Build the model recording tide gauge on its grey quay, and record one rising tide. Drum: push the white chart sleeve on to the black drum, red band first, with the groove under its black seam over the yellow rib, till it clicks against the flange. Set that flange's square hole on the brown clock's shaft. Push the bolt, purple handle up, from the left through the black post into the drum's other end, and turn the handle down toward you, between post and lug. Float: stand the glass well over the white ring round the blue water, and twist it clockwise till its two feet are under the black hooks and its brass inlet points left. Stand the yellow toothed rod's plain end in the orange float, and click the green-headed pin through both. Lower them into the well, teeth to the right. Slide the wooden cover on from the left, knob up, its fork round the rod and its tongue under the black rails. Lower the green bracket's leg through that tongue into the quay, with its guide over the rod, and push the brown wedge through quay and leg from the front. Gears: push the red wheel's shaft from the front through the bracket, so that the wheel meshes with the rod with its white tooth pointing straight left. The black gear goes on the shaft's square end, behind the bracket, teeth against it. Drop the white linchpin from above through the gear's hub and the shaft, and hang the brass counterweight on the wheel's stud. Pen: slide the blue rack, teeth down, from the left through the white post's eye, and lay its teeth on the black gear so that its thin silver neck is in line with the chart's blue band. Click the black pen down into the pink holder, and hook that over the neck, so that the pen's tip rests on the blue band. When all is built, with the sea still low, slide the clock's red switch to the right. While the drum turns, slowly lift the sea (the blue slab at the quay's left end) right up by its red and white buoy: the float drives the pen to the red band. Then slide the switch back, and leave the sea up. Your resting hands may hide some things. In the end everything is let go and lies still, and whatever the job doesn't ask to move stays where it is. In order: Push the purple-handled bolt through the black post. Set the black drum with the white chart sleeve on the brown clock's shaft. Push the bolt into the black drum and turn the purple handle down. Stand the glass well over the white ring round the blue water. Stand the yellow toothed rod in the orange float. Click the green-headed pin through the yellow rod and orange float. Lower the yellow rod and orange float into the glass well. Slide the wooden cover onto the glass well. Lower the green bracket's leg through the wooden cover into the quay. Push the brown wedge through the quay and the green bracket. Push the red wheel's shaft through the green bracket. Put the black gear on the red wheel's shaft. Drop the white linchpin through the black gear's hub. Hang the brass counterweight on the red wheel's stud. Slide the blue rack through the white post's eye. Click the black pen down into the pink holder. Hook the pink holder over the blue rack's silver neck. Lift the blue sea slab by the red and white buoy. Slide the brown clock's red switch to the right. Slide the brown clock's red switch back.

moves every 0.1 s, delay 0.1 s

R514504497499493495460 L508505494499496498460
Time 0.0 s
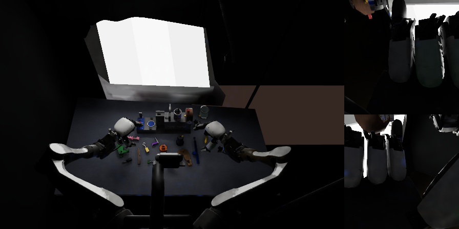C556 R541750380415552492526529408095 L457757391583556497530460586095

R529508494499486490460 L517509489497493495460
R540497495501480486460 L529513484494486491460
R544481497502478485462 L537516484493479490460
R547470497503481485474 L538518485489474491470
R548468494501485485487 L537519487487472493484
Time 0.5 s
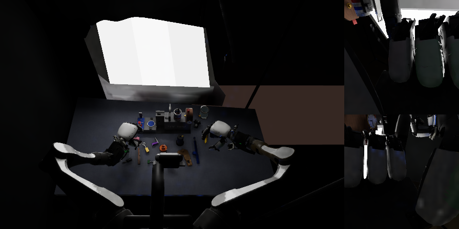C556 R552748374431562464557517419040 L463762390583552519502463593037

R542478488497488485500 L533519487483474498495
R535488484496490486500 L531519487480476502500
R520495491499495492500 L527515490478478505500
R508497499501499498500 L525512493477480508500
R502498502 L523509501480485506500
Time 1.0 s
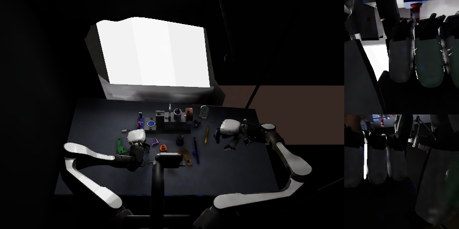C556 R567742367451570448571499430032 L469774384561571535459490591027

R501498501 L521506510485488504500
L514502510493494502500
L510499506
L506500501
hold
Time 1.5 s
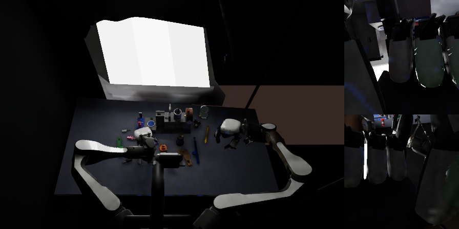C556 R567741368450570449571499430032 L474776386552580530448503585027

hold
hold
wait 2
L502502500
L503504501
L504506501500500499500
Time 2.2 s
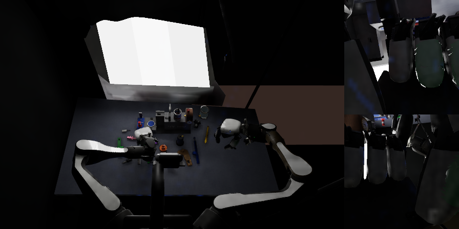C556 R567741368450570449571499430032 L474776386552580530447503585027

L503505501
L503506501
L504506502
L504506501
L505506501
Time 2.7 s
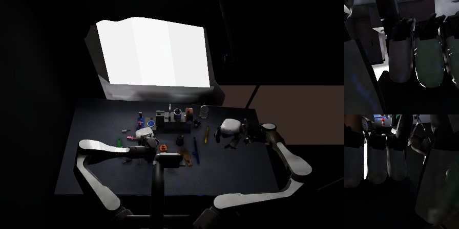C556 R567741368450570449571499430032 L476779387552580530447503585027

L505507501
L505506501
L503505501
L502505500
L501505500
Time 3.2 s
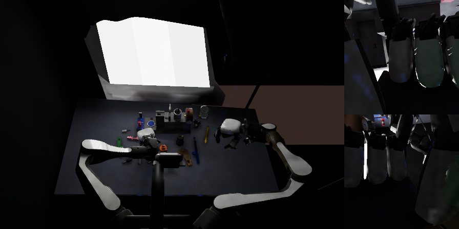C556 R567741368450570449571499430031 L478781388552580530447503585027

L501506500
L502506500
L502505500
L500500500
L500500500
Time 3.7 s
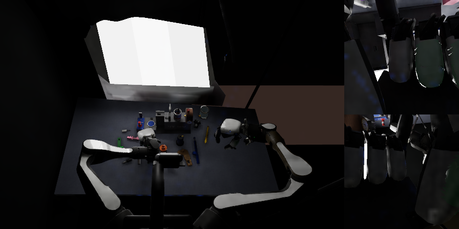C556 R567741368450570449571499430031 L478782388552580531447502585026

hold
hold
L502499500500500500492
L504498501500501500492
L503501500500501500485
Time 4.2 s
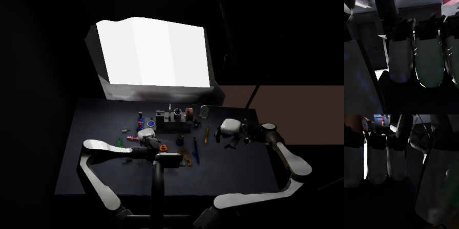C556 R567741368450570449571499430031 L478782388552580530447503585023

L502504500500500499489
L500504499500500500485
L499502499500500501491
L499502499500500500495
hold
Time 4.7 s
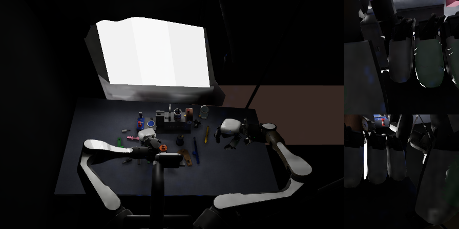C556 R567741368450570449571499430031 L479783388553579530447503585009

hold
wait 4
L498488501501502501496
L497475502503503502496
L502468511512514503496
L502465523521523504496
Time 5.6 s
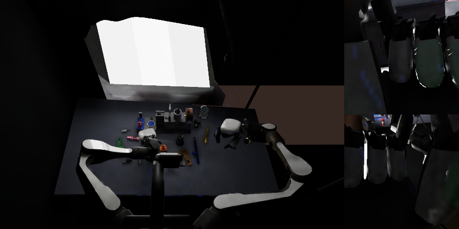C556 R567741368450570449571499430031 L479779388553580529453500588009

L503460526525527506496
L502454526526526508496
L505444527528525510496
L506438526529525511496
L505439522528523514496
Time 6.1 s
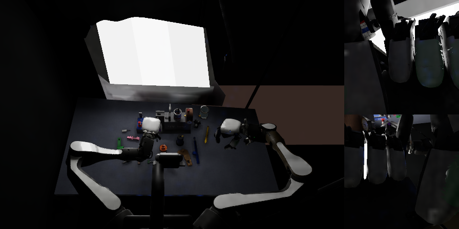C556 R567741368450570449571499430031 L484757400559572536500455589009

L502441520528521517496
L500447516528519520496
L499453514527518522496
L496463513525515525496
L493470513525513527496
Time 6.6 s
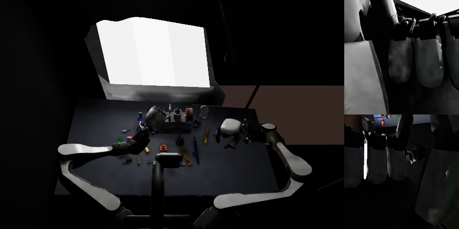C556 R567741368450570449571499430031 L488733407552571548549429551009

L492482513523511529496
L490492515522509531496
L491507515519508533496
L492518515517507535496
L494529514514507533496
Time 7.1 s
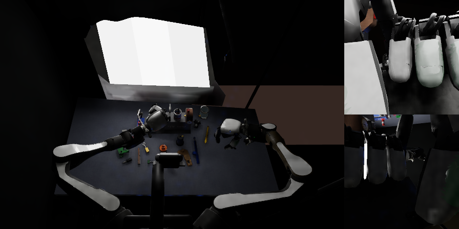C556 R567741368450570449571499430031 L485730412524569568588455514009

L496536513511506530496
L504530509507504521496
L512522505504503513496
L522507502502503505496
L528498501
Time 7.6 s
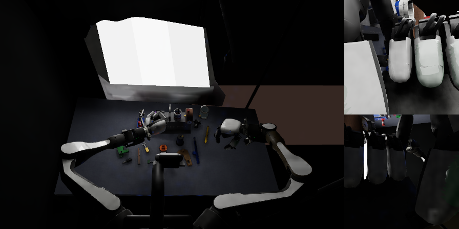C556 R567741368450570449571499430031 L484744417502565576600493504009

L521494500
L512494500
L505496500
L503496501
L502496501
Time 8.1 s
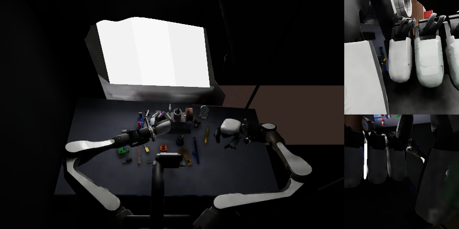C556 R567741368450570449571499430031 L489744417503564577600493502009

L502495501
L501496501
L501497501
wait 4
L503500500
L506500500
L508500500
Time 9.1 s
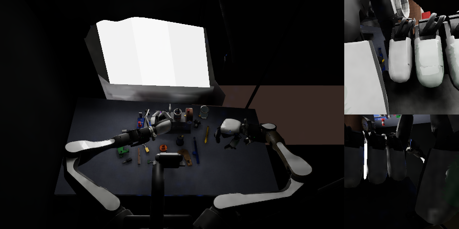C556 R567741368450570449571499430031 L490743417503564577600493502008

L509501500
L508501500
L507502500
L503502499
L500502497
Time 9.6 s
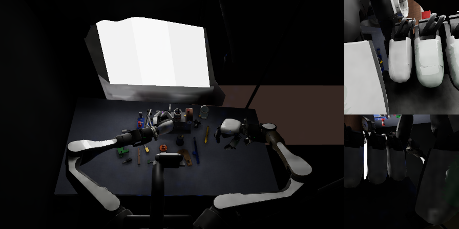C556 R567741368450570449571499430031 L493744417503564577600493502008

L500499497
L502496498
L502497498
L504497499
L506498501
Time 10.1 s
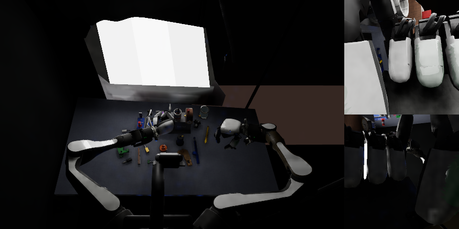C556 R567741368450570449571499430031 L493744417503565576600493502008

L506501501
L505503500
L503502498
L500500500
hold
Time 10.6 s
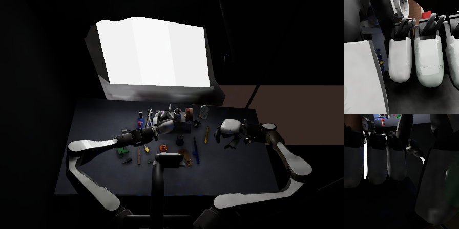C556 R567741368450570449571499430031 L493744417503564577600493502008

hold
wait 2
L497500499
L494499498
L497501499
L500503501
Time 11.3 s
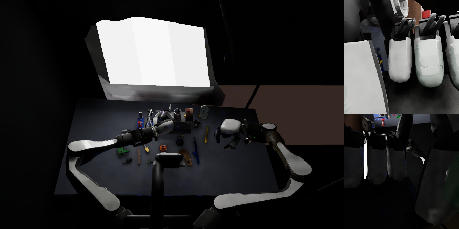C556 R567741368450570449571499430031 L493744417504564577600492501008

L500504499
L499502496500499501496
L500498496
L502497495
L502495497
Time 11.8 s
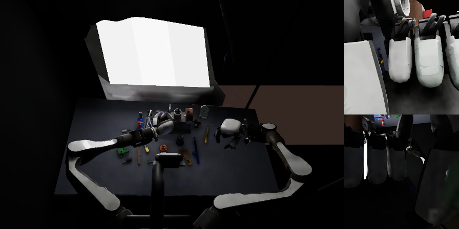C556 R567741368450570449571499430031 L493744417503564577600493502008

L503497500
L505498503500501499496
L504501503
L503504502
L502504501
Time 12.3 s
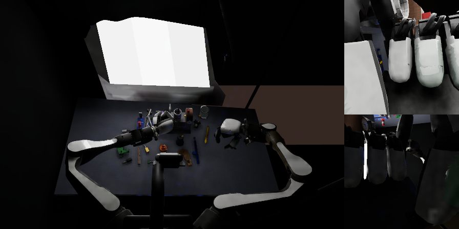C556 R567741368450570449571499430031 L493744418502564576600493503008

L500503498
L500502495
L501499495
L502496496
L502496497
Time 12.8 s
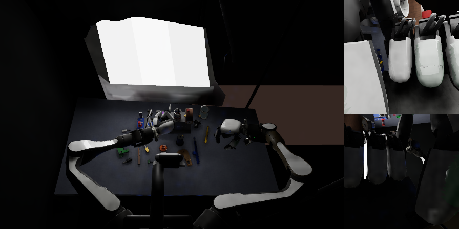C556 R567741368450570449571499430031 L493744417503564577600493502008

L504497500
L506497502
L505500502
L503504502
L503504501
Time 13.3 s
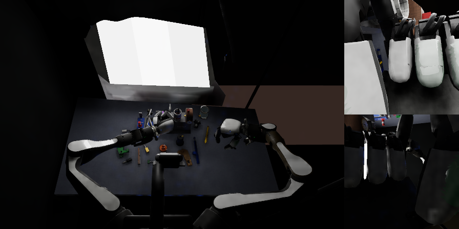C556 R567741368450570449571499430031 L493744418502564576600493503008

L500500500
L500500500
hold
hold
L498500499
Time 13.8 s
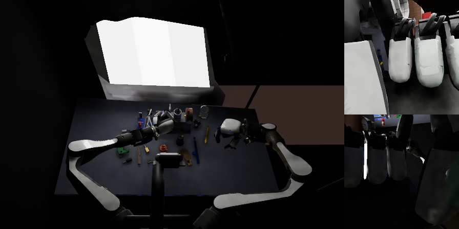C556 R567741368450570449571499430031 L493744418503564577600493502008

L497499499
L500499499
L504499499
L505499499
L505499500
L505499500
L505498500
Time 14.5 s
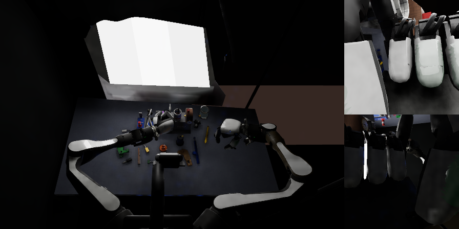C556 R567741368450570449571499430031 L493744418502564577600493503008

L500500500
hold
hold
hold
hold
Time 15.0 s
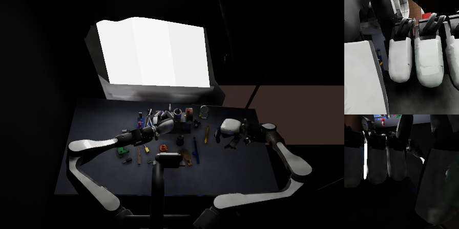C556 R567741368450570449571499430031 L493744418503564577600493503008

L498500498
L496500496
L494501495
L496501495499501500496
L498501497
L500500498
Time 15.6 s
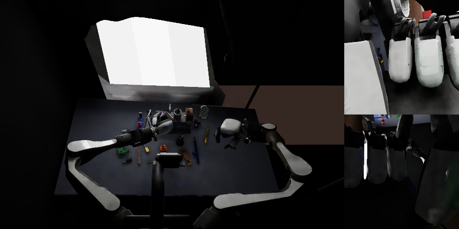C556 R567741368450570449571499430031 L492744417503564577600493502008

L501500498
L501500498
L500501498
L500501498
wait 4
L503499500
L506497501500501498496
L506498500
L504500502
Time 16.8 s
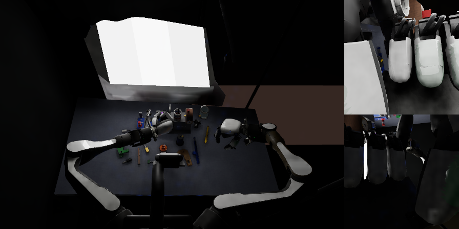C556 R567741368450570449571499430031 L492744417504565576600492502008

L502502503
L501502501500500501496
L499502498
L499498499
L501495499
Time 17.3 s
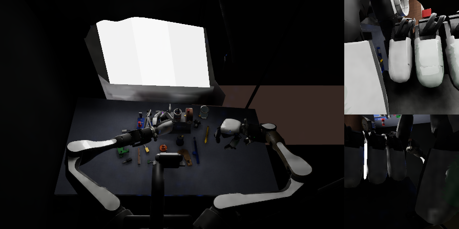C556 R567741368450570449571499430031 L492744417504564577600492501008

L502495499
L504496501
L505497504
L505500504
L503503503
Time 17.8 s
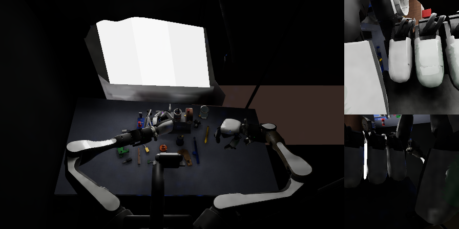C556 R567741368450570449571499430031 L493744417504565576600493502008

L502503500
L500502497
L500498498
L501495499
L502496499
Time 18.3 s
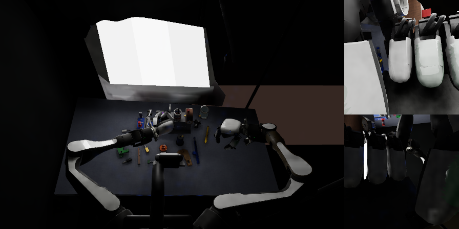C556 R567741368450570449571499430031 L493744417504565576600493502008

L503496503
L505497505
L505500504
L504503503
L503502500
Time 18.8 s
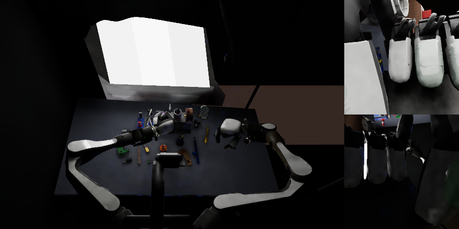C556 R567741368450570449571499430031 L493744417503565576600493502008

L500502498
L500498498
L501495499
L502496499
L504496501
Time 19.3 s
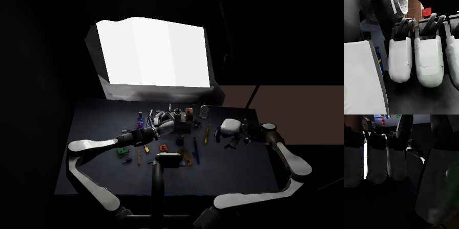C556 R567741368450570449571499430031 L494744417503565576600493502008

L506497503
L505500503
L503502504
L502500502
L500500500
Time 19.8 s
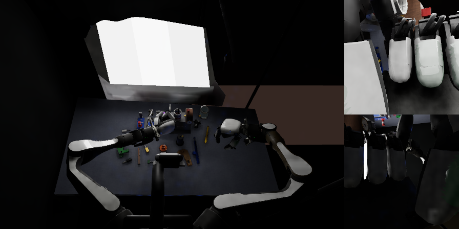C556 R567741368450570449571499430031 L495744417504565576600493501008

hold
hold
hold
L498498501
L496496501501499500496
L500497501
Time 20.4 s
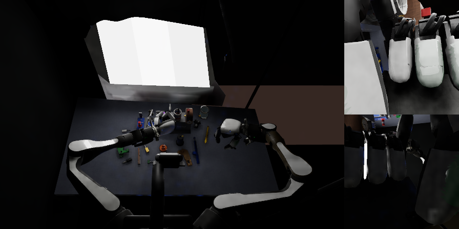C556 R567741368450570449571499430031 L495744417504565576600493501008

L500500500
hold
hold
hold
L497500501
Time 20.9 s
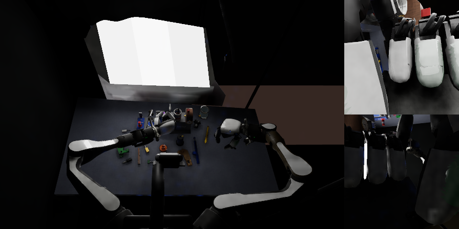C556 R567741368450570449571499430031 L495744417504565576600492502008

L495501501
L493501502
L490501503
L490501504
L491501503
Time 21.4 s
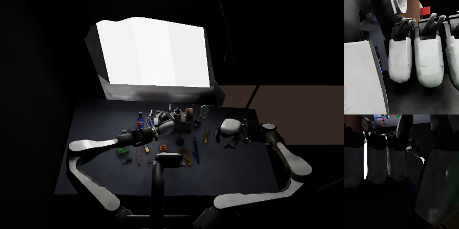C556 R567741368450570449571499430031 L495744416506564576600491500008

L491501503
L491501503
L491501504
L491501504
L491500503
L492500503
L491501504
L489500506500497502496
L487499507500496503496
L487498507500496502496
L489502507499497502496
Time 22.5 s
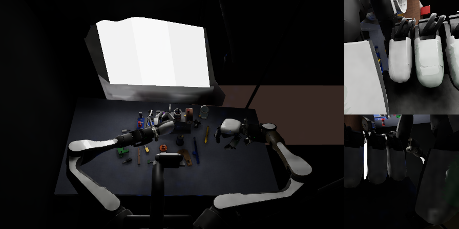C556 R567741368450570449571499430031 L494744416506564576600491500008

L492504507
L493503505500498502496
L492503502500497502496
L493500502500498502496
L494497502
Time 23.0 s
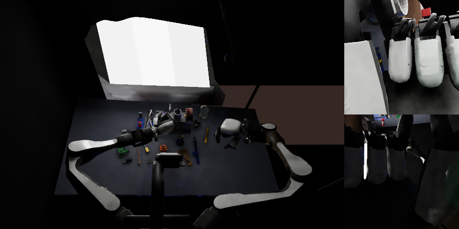C556 R567741368450570449571499430031 L493744417505564577600492501008

L495497503
L498498505
L500500506
L500502505
L497505506
